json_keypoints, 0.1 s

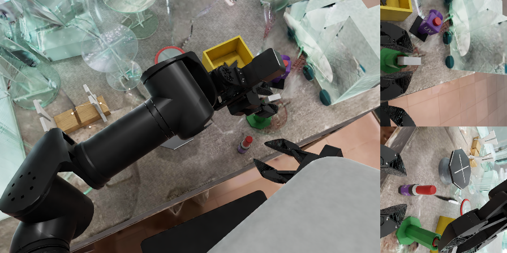R 255 -180 82, 71 41 -57, 50 -87 0, 49. L 360 -246 141, -9 -72 -69, -99 13 0, 33. Camera 171 56 836, 28 -12 -95, -38 -92 0
{"right": {"points": [169.5, -229.3, 151.3, 237.5, -150.3, 82.6, 271.8, -210.2, 82.4]}, "left": {"points": [371.2, -160.3, 224.1, 333.7, -243.1, 141.5, 386.0, -249.8, 141.3]}}

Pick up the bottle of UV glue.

{"right": {"points": [173.3, -227.7, 149.5, 241.2, -148.3, 80.8, 275.9, -209.1, 80.6]}, "left": {"points": [371.6, -159.9, 223.6, 334.4, -242.6, 140.7, 386.6, -249.2, 140.6]}}
